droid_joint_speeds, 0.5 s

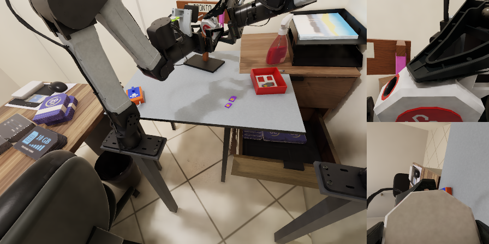R joints 38 112 83 4 -40 60, 367 109 233, 16 94 -31, 19 -34 -92, 78. L joints -23 90 23 74 13 -6, 362 118 228, 80 -58 13, -59 -80 7, 98. Camera -241 4 438, 62 29 -73, 28 -95 -14

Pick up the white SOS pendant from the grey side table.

[0.00, 0.00, 0.00, 0.00, 0.00, 0.00, 0.31, 0.00, 0.01, 0.00, 0.01, 0.00, 0.00, 0.69]
